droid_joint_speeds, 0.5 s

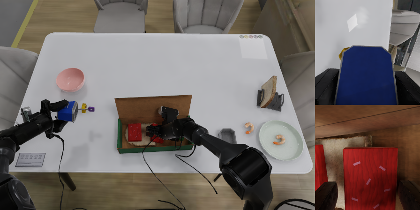R joints 35 109 -67 24 28 20, 339 -16 35, 23 39 -89, -3 -91 -41, 64. L joints 33 92 -51 -79 56 19, 380 328 174, 73 -49 -48, 47 -15 87, 53. Camera -3 -5 896, 49 -1 -87, -1 -100 1

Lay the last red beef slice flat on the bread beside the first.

[0.00, 0.00, 0.00, 0.02, 0.00, -0.02, 0.40, 0.00, 0.00, 0.00, 0.00, 0.00, 0.00, 0.44]
